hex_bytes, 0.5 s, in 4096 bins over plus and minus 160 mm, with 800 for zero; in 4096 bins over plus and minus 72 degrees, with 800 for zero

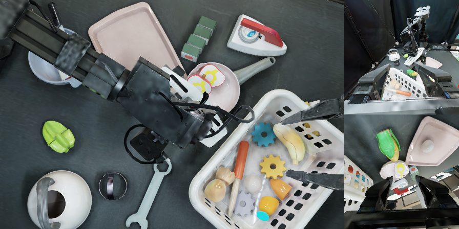R 40 663 139, 8 92 38, -68 -23 69, 61. L 169 505 28, -100 10 -1, 0 7 100, 62. Camera 756, 0 99 15, 100 0 0

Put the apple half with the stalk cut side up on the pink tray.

7FC7CC8E58017F481E00480080080080080080001C
